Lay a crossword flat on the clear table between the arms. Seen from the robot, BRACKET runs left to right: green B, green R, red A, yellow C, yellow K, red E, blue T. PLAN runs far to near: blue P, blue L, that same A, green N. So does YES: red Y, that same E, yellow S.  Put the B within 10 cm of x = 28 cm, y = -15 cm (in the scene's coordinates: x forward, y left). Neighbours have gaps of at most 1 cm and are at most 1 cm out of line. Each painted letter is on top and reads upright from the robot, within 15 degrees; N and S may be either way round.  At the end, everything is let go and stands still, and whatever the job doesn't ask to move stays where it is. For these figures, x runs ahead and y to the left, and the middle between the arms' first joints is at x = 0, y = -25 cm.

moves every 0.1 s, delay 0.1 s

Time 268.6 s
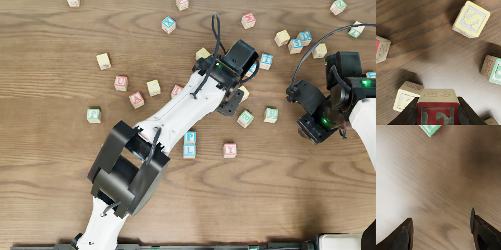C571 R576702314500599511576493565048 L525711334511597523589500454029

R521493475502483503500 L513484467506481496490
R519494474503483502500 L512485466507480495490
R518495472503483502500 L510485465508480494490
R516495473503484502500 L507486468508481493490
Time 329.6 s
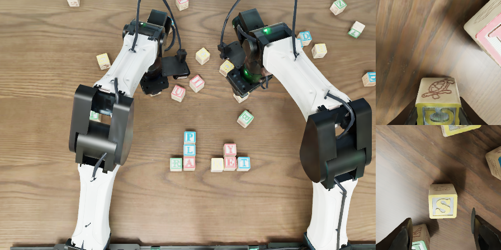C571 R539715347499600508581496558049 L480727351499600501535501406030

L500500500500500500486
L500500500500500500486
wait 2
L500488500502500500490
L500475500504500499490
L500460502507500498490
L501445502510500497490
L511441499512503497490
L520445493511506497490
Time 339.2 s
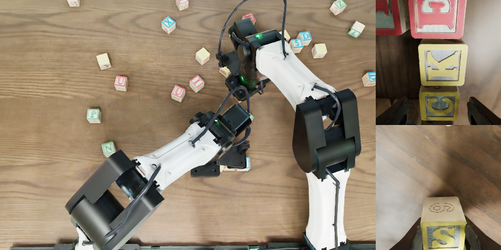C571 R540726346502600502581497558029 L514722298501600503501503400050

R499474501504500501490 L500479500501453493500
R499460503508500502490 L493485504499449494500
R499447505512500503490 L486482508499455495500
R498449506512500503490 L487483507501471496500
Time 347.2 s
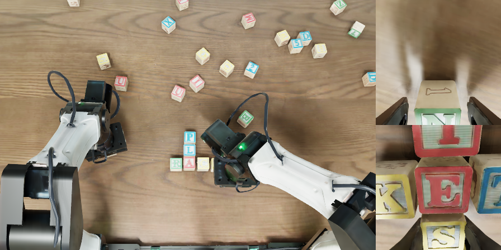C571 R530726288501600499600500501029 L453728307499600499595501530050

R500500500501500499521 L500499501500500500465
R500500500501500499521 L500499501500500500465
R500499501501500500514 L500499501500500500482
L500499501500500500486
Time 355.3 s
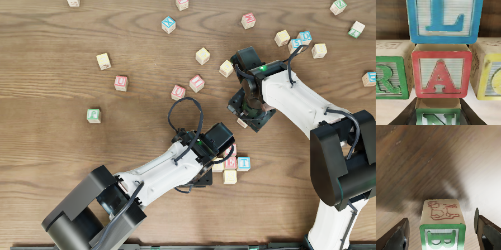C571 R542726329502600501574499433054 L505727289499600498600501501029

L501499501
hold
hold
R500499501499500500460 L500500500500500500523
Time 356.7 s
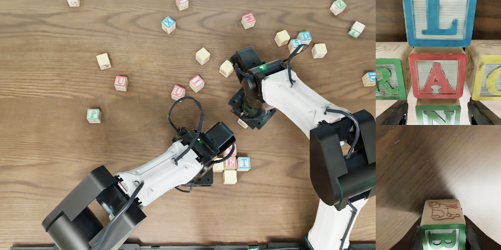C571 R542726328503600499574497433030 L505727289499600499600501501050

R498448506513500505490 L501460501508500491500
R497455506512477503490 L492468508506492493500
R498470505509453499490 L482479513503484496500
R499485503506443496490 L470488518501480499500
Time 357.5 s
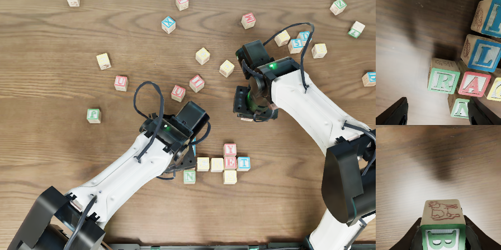C571 R542716329500600508600501491030 L494715297504600506597495524050

R500489502505456497490 L468488511501487500500
R500488502505450496490 L460486515502484500500
R494485501505457497490 L458486513502483501500
R488481500505466498490 L458486511502484501500
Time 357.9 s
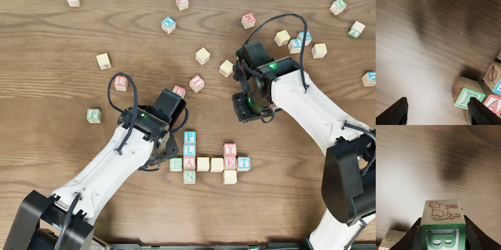C571 R542716328499600508594498533030 L483713301501600505592497539050

R484478500505474500490 L459486509502485501500
R473477499505477501490 L459485507503485501500
R465478496505478501490 L458485505503485501500
R462480494505480502490 L460485503503486501500
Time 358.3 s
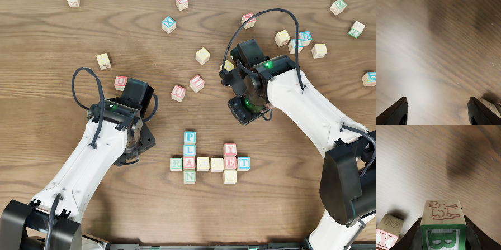C571 R536712327499600508580496560030 L467711304498600504581499558050

R462484491504481502490 L459486499502485501500
R462486489503482501490 L458486497502485502500
R464488489503483501490 L461486496502486502500
R463491488502482501490 L461486493502486502500
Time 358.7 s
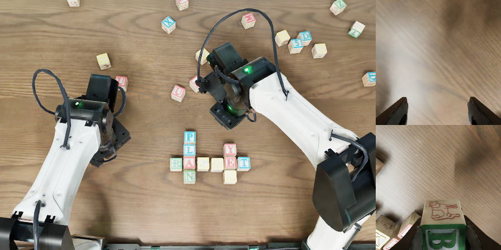C571 R524708323496599511567495574030 L453708303495600503568501573050

R463494485501482501490 L460485490502485502500
R466495485501483501490 L463486490502486502500
R464495482501482501490 L469487490502486502500
R462495479502481501490 L473488490502485501500
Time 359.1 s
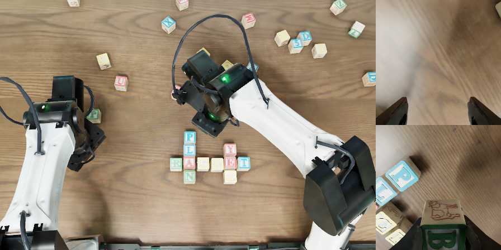C571 R515708319495599510555494584030 L442706300494600501556503583050

R465496481501483501490 L478489491502486501500
R466497479501482501490 L486491495503490501500
R466498478501482501490 L494492498503495501500
R469498478501483501490 L497493498502497501500
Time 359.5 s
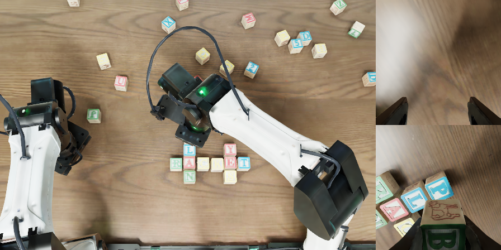C571 R504707313493599510538494592030 L436705298493600500546503589050

R468498475501482501490 L497494498502498501500
R468499473501482501490 L497494499502498500500
R470499474501483501490 L498494499502498500500
R473502476501483501490 L499495499
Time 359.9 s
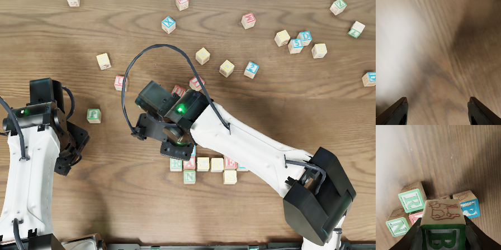C571 R495708304492599509520493598030 L435704297493600500545503589050

R478504481501484501490 L500497500
R481504484501485501490 L500498500
R484502489501488502490
R489504494501492502490
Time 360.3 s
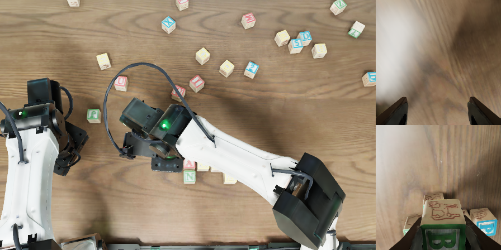C571 R489710298492599507505493600030 L435703297493600501544502590050

R492505497500495501490
R494508497499497500490
R495509497
R494508497499498500490
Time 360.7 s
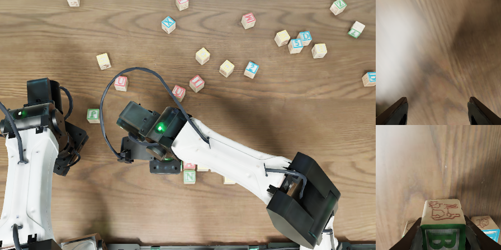C571 R488712298493600507501494600030 L435703297493600501544502590050

R494507497
R495507497
R495503497
R496502496
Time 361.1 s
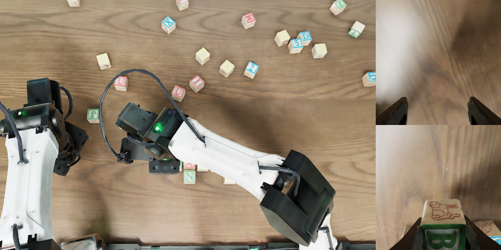C571 R488715298493600506500494600030 L435703297493600501544502590050

R497502495
R497502495
R497502495
R497502495
R499502495
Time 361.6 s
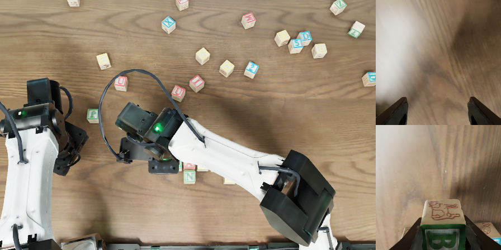C571 R487715298492599507500493600030 L435703297493600501544502590050

R500502496
R501501498
hold
hold
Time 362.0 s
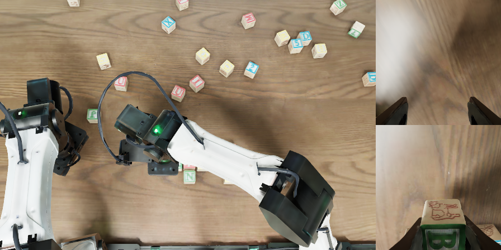C571 R487715297493600506499494600030 L435703297493600501544502590050

R499508498498501498490
R499515497497501498490
R498518497496502498490
R498517498496502498490
R499514498497502498490
R498512498497502499490
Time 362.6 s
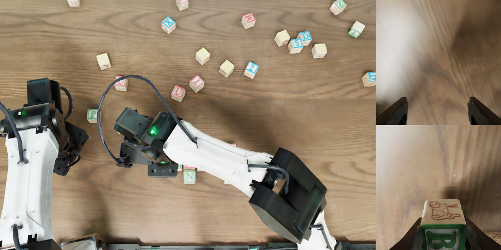C571 R487720297496600504499496600030 L435703297493600501544502590050

R498510499498502499490
R498508499
R499509499498502499490
R499509500
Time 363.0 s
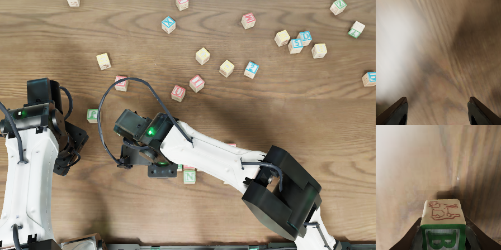C571 R488723297498600503498497600030 L435703297493600501544502590050

R499509499498502499490
R500507499
R500504499
R499502500
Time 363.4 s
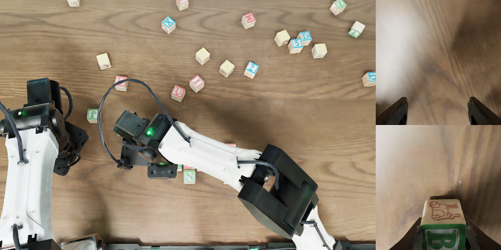C571 R488725297499600502498498600030 L435703297493600501544502590050

R499502500
R499502500
hold
hold
R498498500
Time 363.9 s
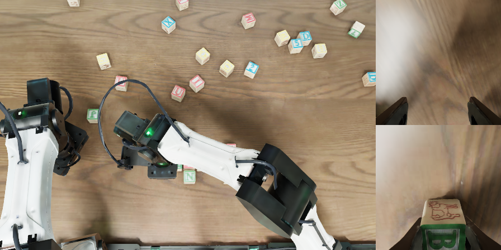C571 R488726296499600502499498600030 L435703297493600501544502590050

R498498501
R499498501
R499498502
R499498502
R499498502
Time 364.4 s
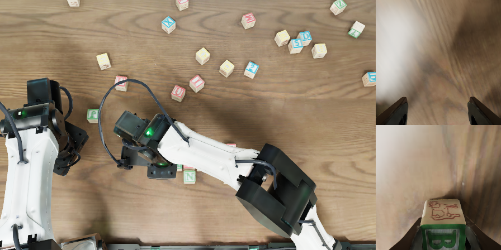C571 R488726296499600501500499600030 L435703297493600501544502590050

hold
hold
R500500501501500500519
R500500500501500500519
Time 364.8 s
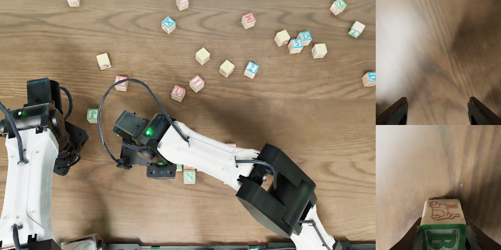C571 R487726296499600501500499600032 L435703297493600501544502590050

R501500500500500499514
hold
hold
hold
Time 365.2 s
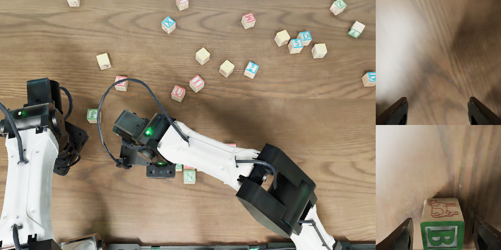C571 R487726297498600501500499600048 L435703297493600501544502590050

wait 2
R500490500501500501500
R500478501503500503500
R498466502504500506500
R497453503506500509500
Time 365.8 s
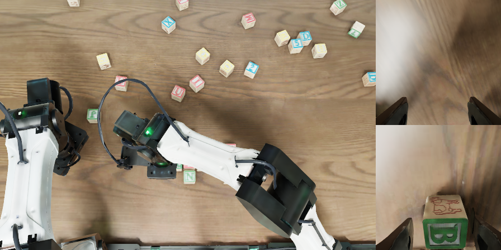C571 R488725296500600501500499600048 L435703297493600501544502590050

R505453508506504509500
R516460513505508507500
R529471514503510504500
R542480515501511502500
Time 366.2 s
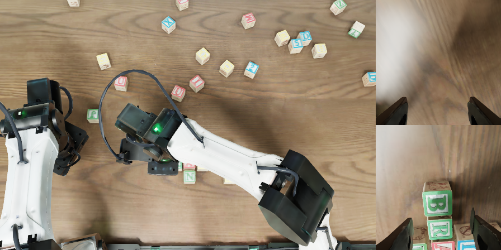C571 R489714298493600505503495600048 L435703297493600501544502590050

R546482513500510501500
R546481510500509501500
R545481507500508502500
R543483505500507502500
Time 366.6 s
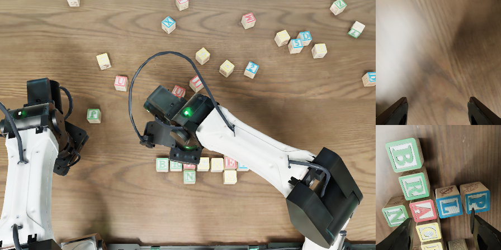C571 R502711304494600506517495599048 L435703297493600501544502590050

R544484502500507502500
R544485499500507502500
R542487497500506502500
R542488495500506502500
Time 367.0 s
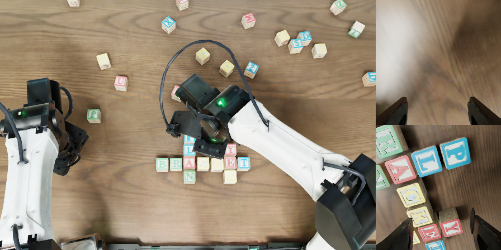C571 R516707306495600506527495596048 L435703297493600501544502590050

R543490492499507502500
R539491491499506502500
R539492489500506502500
R540493486500506502500
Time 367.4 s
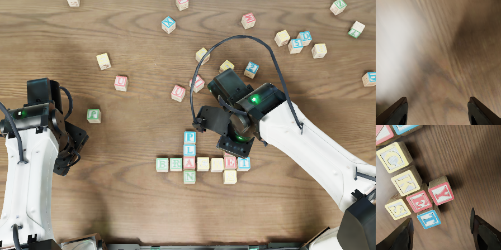C571 R530704306496600506537496593048 L435703297493600501544502590050

R535494487500506502500
R531495486500505503500
R527498485499504502500
R526499484499504502500
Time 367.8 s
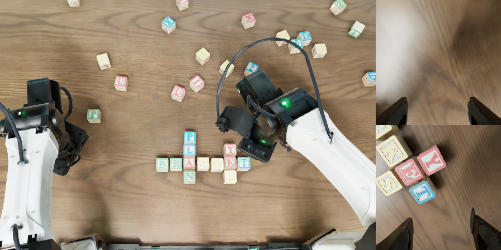C571 R541703304496600506545496589048 L435703297493600501544502590050

R521499486500503502500
R516499488
R513499488500502502500
R511500488499502502500
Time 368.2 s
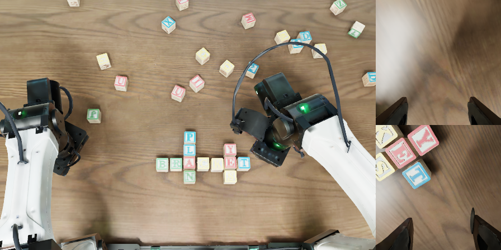C571 R547702302495600507550496587048 L435703297493600501544502590050

R511501488499503502500
R510501489500503502500
R510501488500503502500
R510500488500503502500
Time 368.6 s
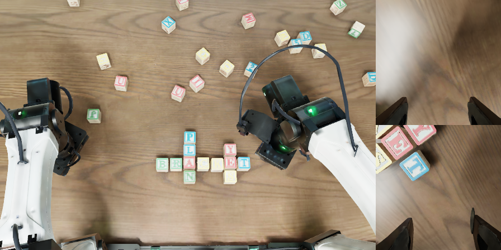C571 R550703300495600506553497585048 L435703297493600501544502590050

R508500490499503502500
R505500491
R503501492
R502501492
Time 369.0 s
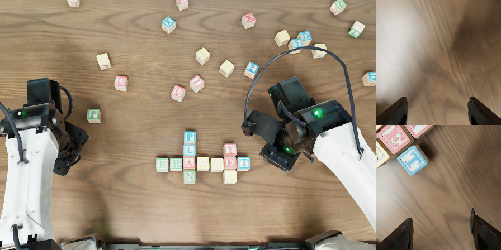C571 R552702300495600506555497584048 L435703297493600501544502590050

R502501493
R502501492
R502500494
R501500497
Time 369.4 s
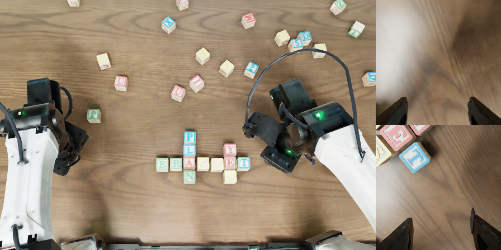C571 R552702298494600506555498583048 L435703297493600501544502590050

hold
hold
hold
hold
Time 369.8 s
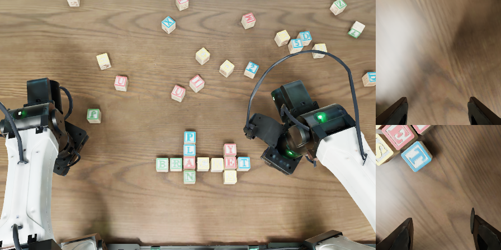C571 R553703298494600506556499583048 L435703297493600501544502590050

hold
hold
hold
hold
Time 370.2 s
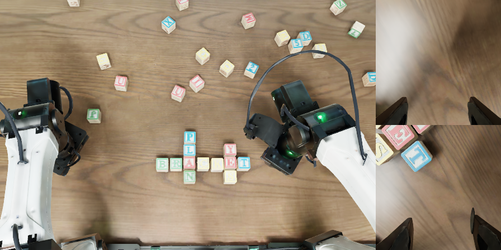C571 R553703298494600506556499583048 L435703297493600501544502590050

hold
hold
hold
hold
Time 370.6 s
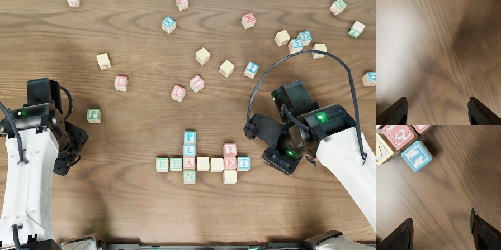C571 R553703298494600506556499583048 L435703297493600501544502590050

hold
hold
hold
hold
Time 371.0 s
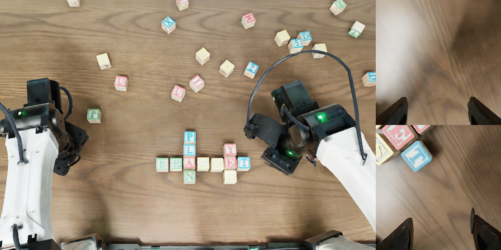C571 R553703298494600506556499583048 L435703297493600501544502590050

done
